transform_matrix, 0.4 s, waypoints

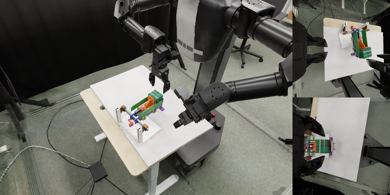R 263 -6 212, 3 1 -100, -16 99 0, 84. L 321 244 191, -3 -40 -92, -100 5 1, 20. Camera 788 645 964, -40 -59 -70, -83 56 0
right matrix: -0.987 -0.159 0.028 0.263 -0.159 0.987 0.009 -0.006 -0.029 0.004 -1.000 0.212; gripper: 0.084
left matrix: -0.040 -0.999 -0.032 0.321 -0.915 0.050 -0.401 0.244 0.402 0.013 -0.916 0.191; gripper: 0.020

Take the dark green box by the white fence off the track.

right matrix: -0.987 -0.159 0.028 0.263 -0.159 0.987 0.008 -0.006 -0.029 0.004 -1.000 0.212
left matrix: -0.077 -0.996 -0.045 0.306 -0.907 0.089 -0.411 0.262 0.414 0.009 -0.910 0.178; gripper: 0.021
